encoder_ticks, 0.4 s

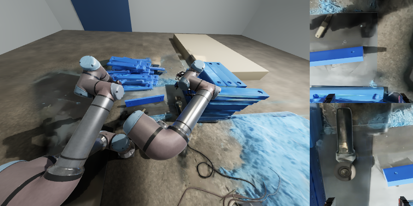R joints 45 -119 113 -101 -75 -40, 396 -320 363, 40 -2 -92, 4 100 -1, 88. L joints 72 -126 112 -103 -82 -16, 374 269 412, 47 -1 -88, -1 100 -1, 87. Camera -203 5 893, 63 -9 -77, -9 -99 4
2557,694,3333,896,1197,1595,88,2865,613,3324,882,1117,1862,87

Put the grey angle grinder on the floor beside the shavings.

2580,901,3411,731,1096,1630,88,2865,613,3324,882,1117,1862,87
